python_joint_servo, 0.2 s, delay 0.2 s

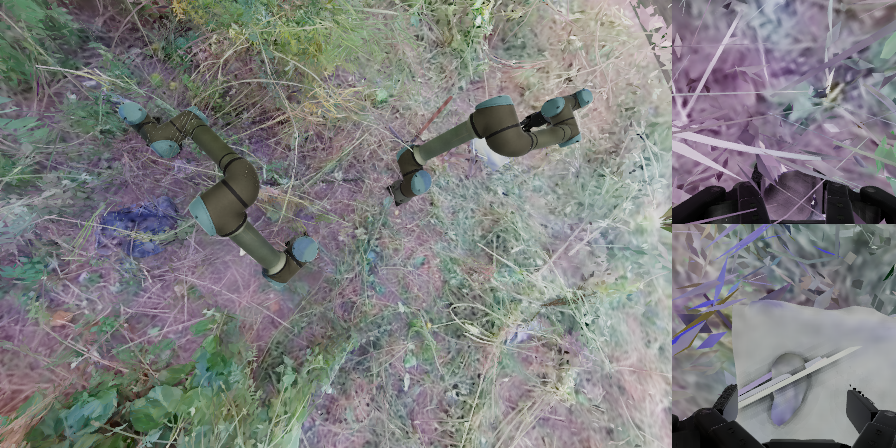R joints -12 -69 71 -93 -90 -126, -8 -1007 289, 0 0 -100, -41 91 0, 88. L joints 103 -44 67 -113 -90 -143, 710 653 51, -1 0 -100, -40 -92 0, 42. Camera 64 443 1243, -3 -26 -97, -48 -84 24
right.servo_j([-0.213, -1.204, 1.246, -1.621, -1.570, -2.200])
right.gripper.move(0.088)
left.servo_j([1.798, -0.772, 1.178, -1.975, -1.568, -2.488])
left.gripper.move(0.042)

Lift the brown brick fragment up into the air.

left.servo_j([1.798, -0.784, 1.165, -1.954, -1.568, -2.488])
left.gripper.move(0.002)
